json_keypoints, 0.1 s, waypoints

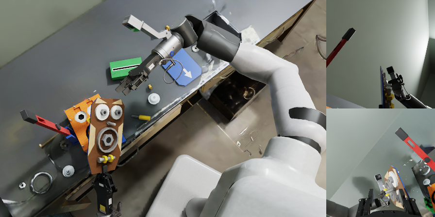R 428 -168 299, 21 98 0, 62 -13 -77, 49. L 382 45 192, 44 -77 46, -82 -13 56, 4. Camera 193 22 965, 16 -28 -95, -87 -49 0
{"right": {"points": [402.3, -285.2, 298.5, 406.1, -163.3, 325.6, 449.4, -172.5, 272.0]}, "left": {"points": [329.3, 138.2, 136.6, 372.1, 43.9, 198.4, 391.7, 46.9, 184.9]}}

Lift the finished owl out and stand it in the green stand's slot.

{"right": {"points": [401.8, -285.1, 298.6, 405.9, -163.2, 326.0, 449.8, -172.8, 271.7]}, "left": {"points": [317.9, 137.8, 142.9, 364.8, 49.1, 209.5, 379.1, 48.4, 195.5]}}
